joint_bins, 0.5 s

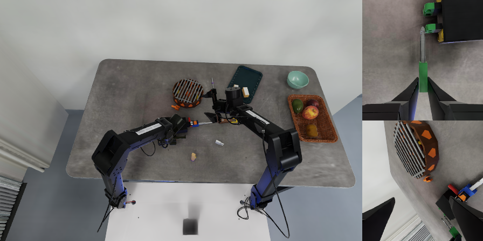R joints 17 101 68 -5 -30 88, 439 -79 138, 49 64 -59, -59 -25 -77, 87. L joints -41 101 65 -43 -9 -44, 278 100 43, 22 1 -97, 6 -100 0, 11. Camera -126 47 979, 49 -1 -87, 1 -100 2

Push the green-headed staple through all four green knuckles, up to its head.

133 159 169 73 107 158 254 116 140 124 142 122 109 0
